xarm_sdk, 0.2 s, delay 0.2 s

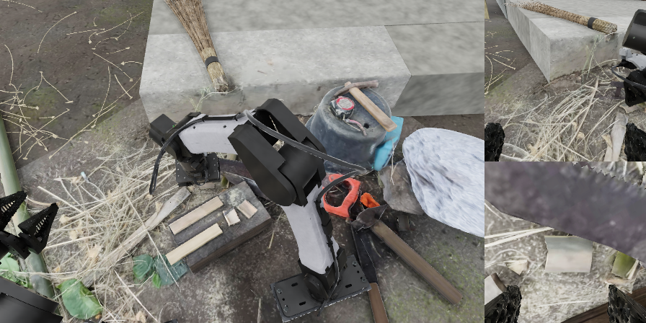R 345 -33 71, 19 -11 -98, -23 -97 7, 59. L 287 294 247, 75 -65 -17, -64 -76 6, 81. Camera -100 7 795, 53 -18 -83, -32 -95 0
right.set_servo_cartesian([344.8, -33.3, 70.6, 175.9, -12.1, -12.2])
right.set_gripper_position(537)
left.set_servo_cartesian([286.7, 293.5, 246.9, 159.0, -79.7, -19.6])
left.set_gripper_position(729)

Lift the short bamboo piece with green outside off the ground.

right.set_servo_cartesian([351.2, -42.2, 50.8, 173.1, -13.2, -18.6])
right.set_gripper_position(541)
left.set_servo_cartesian([286.8, 293.5, 246.8, 159.5, -79.7, -20.1])
left.set_gripper_position(737)
